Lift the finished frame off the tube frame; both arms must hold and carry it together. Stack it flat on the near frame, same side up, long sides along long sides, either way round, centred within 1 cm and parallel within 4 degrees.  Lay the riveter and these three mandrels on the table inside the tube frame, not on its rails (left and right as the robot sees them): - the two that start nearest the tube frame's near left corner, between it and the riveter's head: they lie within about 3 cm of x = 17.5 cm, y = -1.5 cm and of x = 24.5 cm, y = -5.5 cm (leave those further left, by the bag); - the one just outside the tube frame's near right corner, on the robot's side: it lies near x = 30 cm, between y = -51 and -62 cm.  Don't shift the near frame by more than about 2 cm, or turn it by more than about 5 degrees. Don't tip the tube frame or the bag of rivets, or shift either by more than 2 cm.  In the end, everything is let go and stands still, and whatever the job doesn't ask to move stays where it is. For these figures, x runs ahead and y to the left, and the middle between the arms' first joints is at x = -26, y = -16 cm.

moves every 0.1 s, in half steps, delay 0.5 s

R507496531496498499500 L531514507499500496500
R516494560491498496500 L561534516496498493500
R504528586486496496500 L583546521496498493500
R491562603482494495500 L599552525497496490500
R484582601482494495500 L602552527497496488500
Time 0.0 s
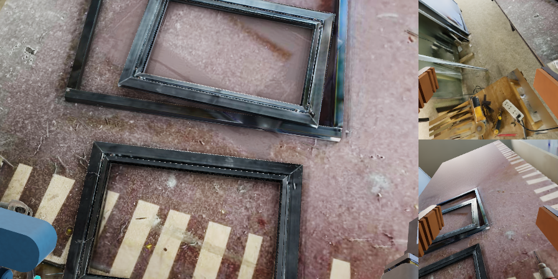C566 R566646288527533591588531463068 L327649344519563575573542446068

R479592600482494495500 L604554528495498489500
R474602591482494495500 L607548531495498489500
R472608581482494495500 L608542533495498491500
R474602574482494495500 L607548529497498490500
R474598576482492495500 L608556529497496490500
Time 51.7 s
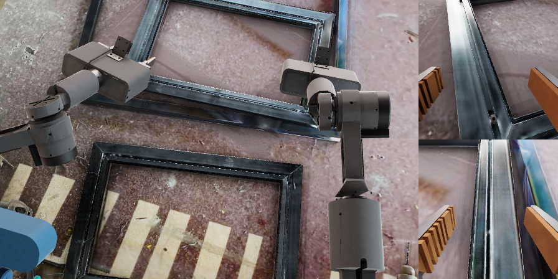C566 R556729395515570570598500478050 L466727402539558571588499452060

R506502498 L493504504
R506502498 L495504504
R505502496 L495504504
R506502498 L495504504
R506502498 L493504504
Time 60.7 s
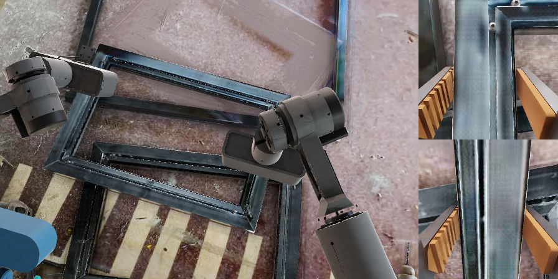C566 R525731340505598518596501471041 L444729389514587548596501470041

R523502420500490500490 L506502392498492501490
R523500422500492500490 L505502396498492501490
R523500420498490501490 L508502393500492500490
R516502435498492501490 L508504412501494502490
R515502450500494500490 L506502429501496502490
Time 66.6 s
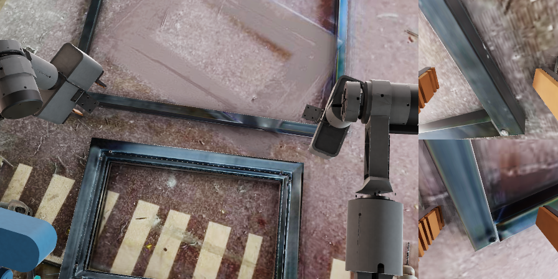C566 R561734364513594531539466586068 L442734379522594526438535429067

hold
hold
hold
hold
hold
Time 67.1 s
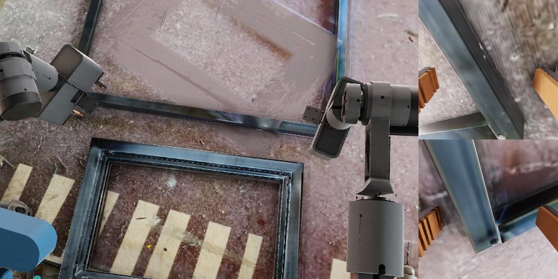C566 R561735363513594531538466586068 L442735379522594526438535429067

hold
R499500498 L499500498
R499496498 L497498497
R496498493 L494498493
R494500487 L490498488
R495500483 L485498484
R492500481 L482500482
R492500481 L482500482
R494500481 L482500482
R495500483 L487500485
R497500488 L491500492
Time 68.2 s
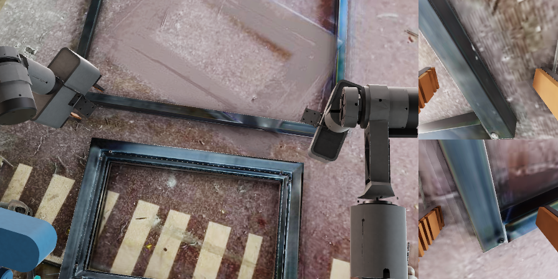C566 R560735362513594532538466586068 L441735377523594526438535429067

R495482491494510508500 L492492488492492500460
R492464494491520519500 L495482483486482502460
R475478486486534529500 L495474470476472505475
R458500477479542535500 L494468458471464507489
R454516478481534528460 L497488461471460508500
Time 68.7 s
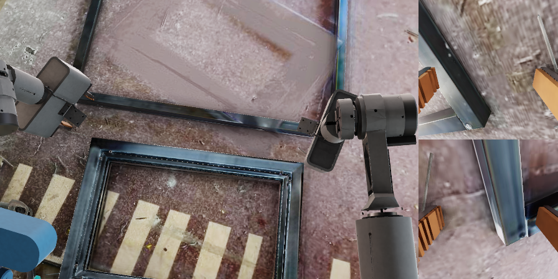C566 R558735357513594532538465586068 L437735373523594526438535430067

R461524480483526522460 L497510470469460509500
R478520490491512511475 L500524477477470507500
R493512498499502502490 L502528487485478506500
R500504500 L502520493491490505500
L502512493
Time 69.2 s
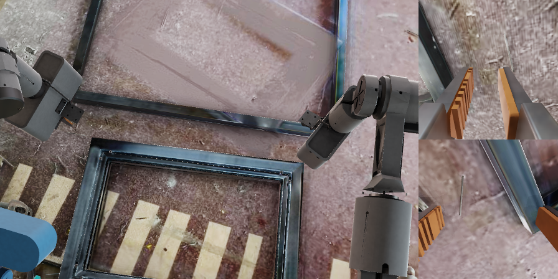C566 R553732353499598518566488574055 L434730366514598512458517411017

L501506498
hold
hold
hold
R499510498496504501500 L501510502500494500500
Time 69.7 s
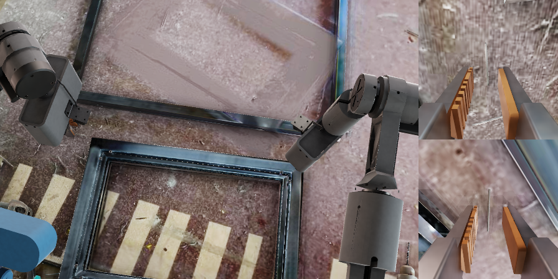C566 R549735351492599512572497569018 L434735362507600499477501403017

R499520498492506502500 L501522504500490500500
R498518499494502502500 L501516502
R496510501 L500508500
R498506501 L500506500
R500504500 L500504500
hold
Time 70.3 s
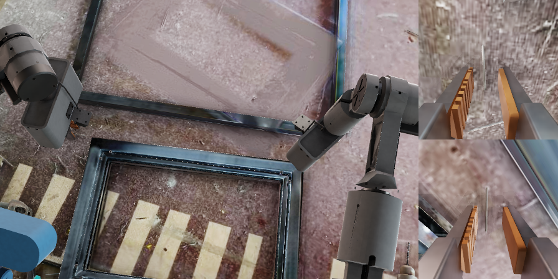C566 R549736351492599511574498567018 L434737362507600499480500402017

hold
hold
hold
hold
hold
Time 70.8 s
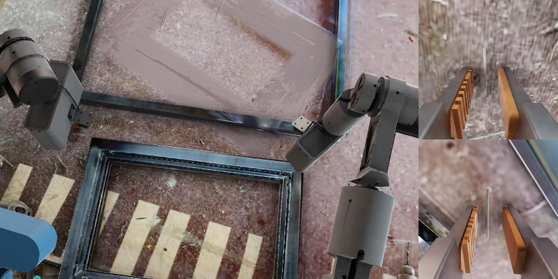C566 R549738351491599510574500567018 L434738362507600499482500402017

R498500501 L501500502
R498498501 L501498502
R499500498500500500488 L500498500500500500488
R499500498500500500488 L500500500500500500488
R500500500
R500500500
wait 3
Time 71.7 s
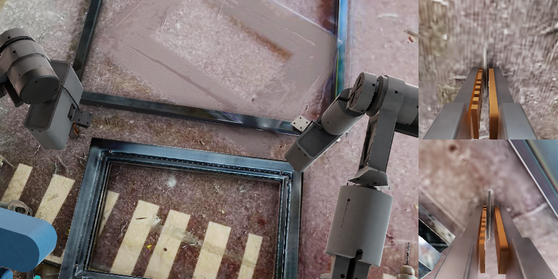C566 R548738351491599509574500567004 L434738362507600499481500402002

hold
R501476502506500498500 L501476502503500495500
R501454502512500497500 L502454501508500491500
R508454519514500498500 L512454513510500491500
R508462535514500498500 L527462521509500489500
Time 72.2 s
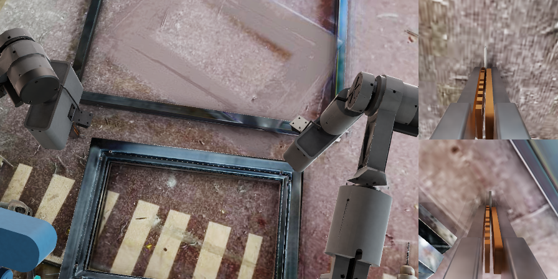C566 R548738351492599509574500567002 L434738362507600499481500402001

R500480523508500498500 L520480511507500494500
R498494507 L505494503
hold
hold
hold
R501504512502512501500 L520502513504488493500
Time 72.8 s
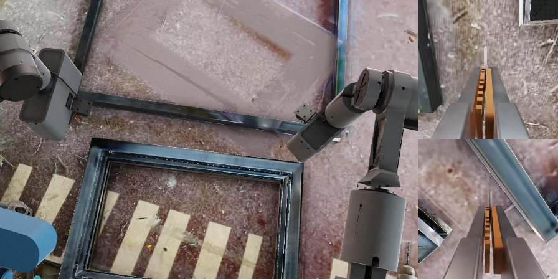C566 R549729355494598519574492566002 L438730365515599505482508402001

R502506527506526500500 L541504526506474486500
R504504541511542503500 L562502542510460476500
R505502553514554504500 L580500552513448467500
R505498559517558508500 L585496556512446461500
R503494562521558508500 L588490558509450460500
R504508551520556511500 L583500555504452457500
R504522541516554512500 L579510550504452455500
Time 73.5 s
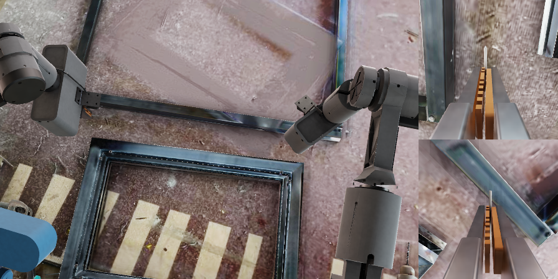C566 R549729360496597524584490554002 L444729369522597512498513401001

R505528526512542511500 L557524538502464464500
R501528516511530509500 L540532524500476473500
R502520508505516503500 L518522513500488485500
R502512501 L504514501
R500506500500500500516 L500506500500500500516
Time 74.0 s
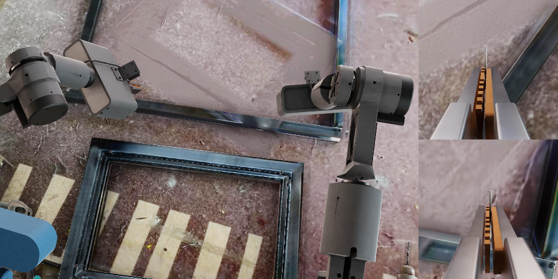C566 R551730374505592539600495499002 L467729384545582536551510415001

R500502500500500500516 L498500501500500500516
hold
hold
hold
hold
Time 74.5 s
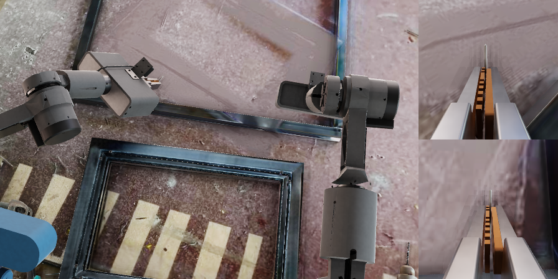C566 R551735377509590543598500480008 L475734388552574543564500423007

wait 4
R499474490 L493480496
R497450482 L486458494
R516432468 L458460485487488504500
R533424455 L435470471473476506500
R550420444 L418490463465466508500
R563422438 L409506460461458509500
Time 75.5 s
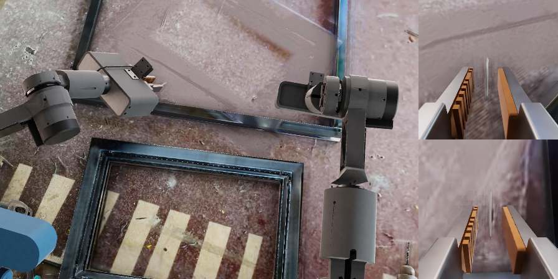C566 R551735377509590543598500480017 L474733388552574543564500423017

R558436448 L407512459462454513500
R545450460 L407510459463454515500
R521474479 L409512458467452516500
R507494494 L409514458470450517500
L415518460472454519500
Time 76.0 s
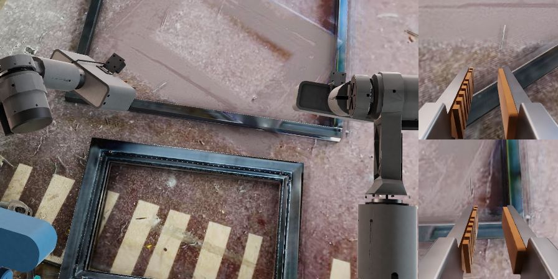C566 R558716366509590543598499481017 L459727381540585536579488440017

L420520463477456519500
L437518470484466515500
L451514477487474512500
L474512489494486508500
L495510497
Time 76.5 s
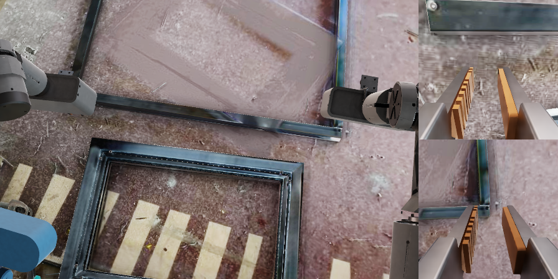C566 R566708359509590543598499480017 L434731370514597518599489487017

L500506500
hold
hold
hold
L498510501
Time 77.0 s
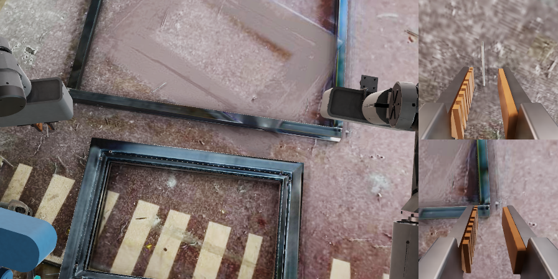C566 R566708359509590543598499480017 L421735364499600508599500513017

L496520499
L498516499
L498510501
L500506500
L500504500
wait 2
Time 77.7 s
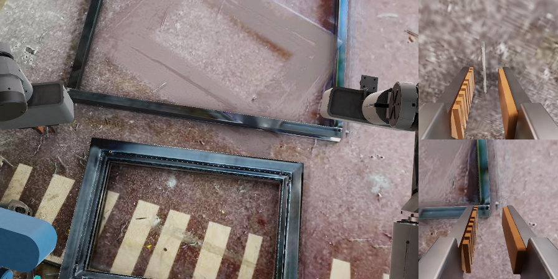C566 R566708359509590543598499480017 L421738364499600508599500512017

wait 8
L500500500
L500498500
L500498500499500498489
L500500500499500498489
hold
hold
hold
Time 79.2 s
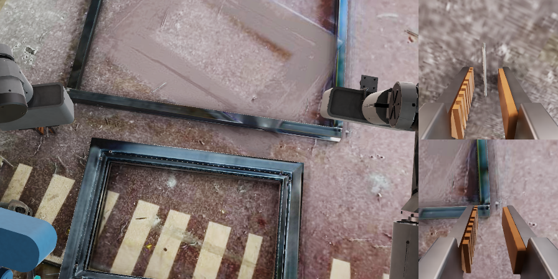C566 R566708359509590543598499480017 L421738364499600508599500513017

hold
L500478500
L502454499
L515452510
L530464518
L521480508
L508496498
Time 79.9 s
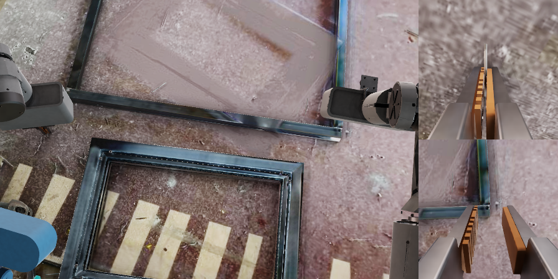C566 R566708359509590543598499480017 L421738364500600508599499513002

hold
hold
L518502511503512497500
L537502520508522491500
L561502530516534485500
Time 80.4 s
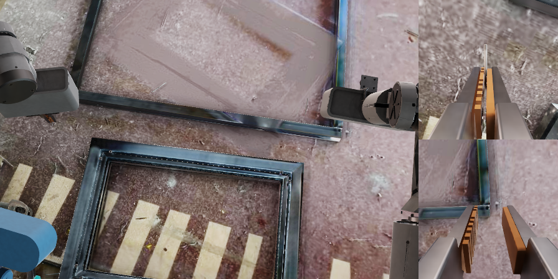C566 R566708359509590543598499480017 L425729366500600508599499512002

L576502540522546483500
L582498545527550484500
L586494546528550483500
L587492548533548486500
L586492546536548487500
L579506542536546489500
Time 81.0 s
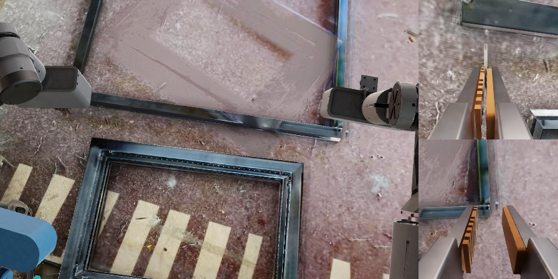C566 R566708359509590543598499480017 L435729372510598516599491491002

L574518539536542489500
L554526528529532493500
L535528519520522498500
L517520510510512499500
L503512503
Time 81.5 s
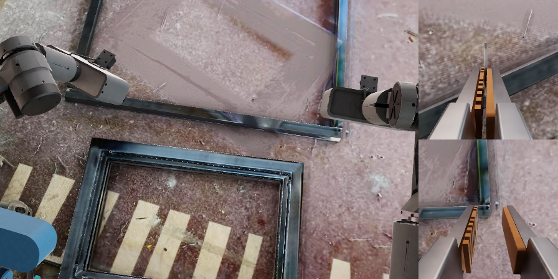C566 R566708359509590543598499480017 L458728384535587534581490443002

L500506500500500500515
L500502500500500500515
hold
hold
hold
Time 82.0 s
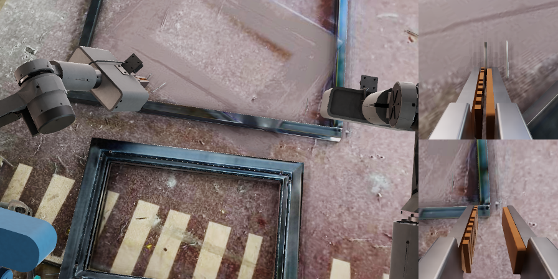C566 R566708359509590543598499480017 L469734389547578541566500425002

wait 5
L492474494
L486448487
L471450471502518514540
L461460451502536527540
L450472437499550534526
L448484430499560538512
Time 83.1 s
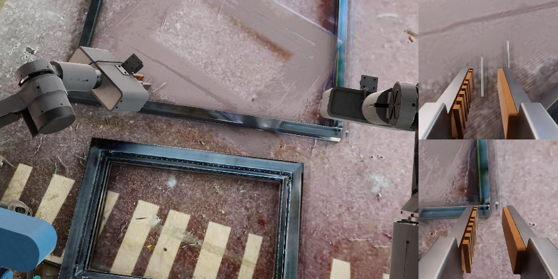C566 R566708359509590543598499480017 L469733389547578541566500425016

L450488427496564535500
L449486425493566531500
L447490426491568528500
L449492425488570522500
L447494426485570519500
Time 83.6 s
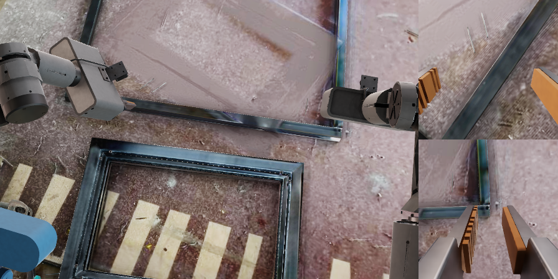C566 R566708359509590543598499480017 L459724377540587528538512408066

L449496425486570515500
L449500425482570511500
L449502425479570508500
L449506425476570503500
L447508426475570499500
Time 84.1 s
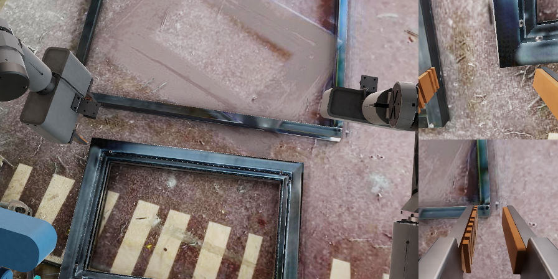C566 R566708359509590543598499480017 L444721357524597500469507405068

L448510428473568493500
L450512427468566491500
L448512428467564487500
L448512428466564485500
L455510440471550486500
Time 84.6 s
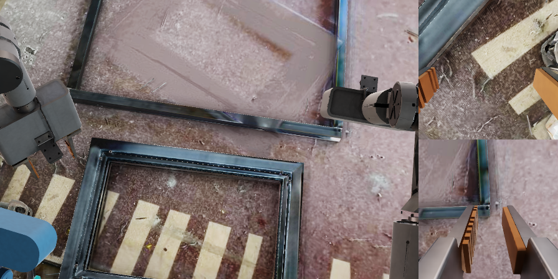C566 R566708359509590543598499480017 L430722337506596472415490448068

L468508453475538486500
L483504476487520491500
L496502495
hold
hold
